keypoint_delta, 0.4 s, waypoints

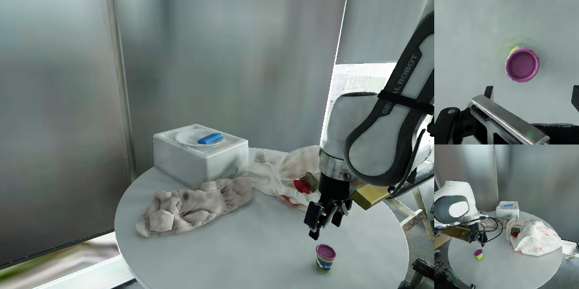R 281 419 486, -1 100 1, -85 0 -53, 84. Camera 529, 1 36 93, 100 -2 0

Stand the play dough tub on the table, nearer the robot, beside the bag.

R511464490505500502499501495
